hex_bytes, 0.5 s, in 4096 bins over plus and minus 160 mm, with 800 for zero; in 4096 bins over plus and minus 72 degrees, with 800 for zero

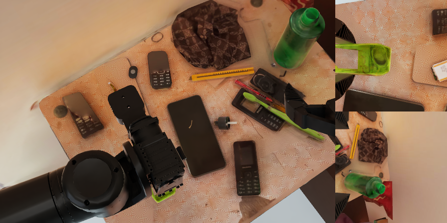R 235 626 272, -26 57 78, 94 -3 34, 94. L -21 793 133, -1 100 1, 89 0 45, 49. Camera 850, 0 95 32, 100 0 0

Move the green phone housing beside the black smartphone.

800800800800800800000584A058DB8077F65DB99B
